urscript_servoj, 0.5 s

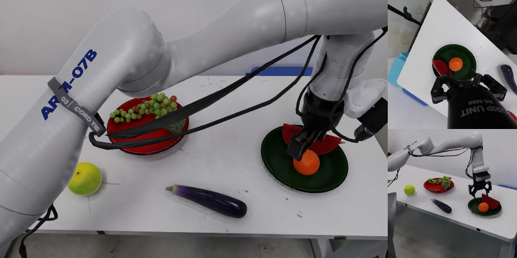R joints 31 104 178 -39 -72 -95 -60, 597 -253 107, 12 -7 -99, -90 40 -14, 76. Camera 134 -190 611, 58 31 -75, 46 -89 -2
servoj([0.5472, 1.8092, 3.1144, -0.6774, -1.2647, -1.6570, -1.0414])
rq_move(23)

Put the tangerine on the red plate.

servoj([0.5367, 1.8760, 3.1122, -0.5315, -1.2723, -1.6809, -1.1343])
rq_move(21)
